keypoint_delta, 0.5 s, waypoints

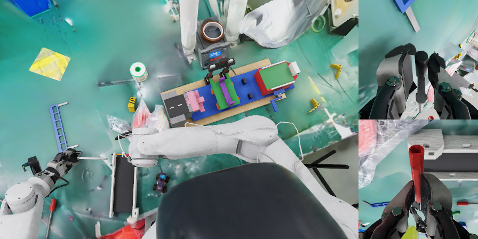R -161 933 75, -25 97 -1, 1 -1 -100, 6. L -423 996 87, 27 68 68, 3 -71 70, 14. Camera 1044, 0 98 22, 100 0 0

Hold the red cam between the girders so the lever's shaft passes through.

R446496499496499477495496490 L500500500500510490500490510
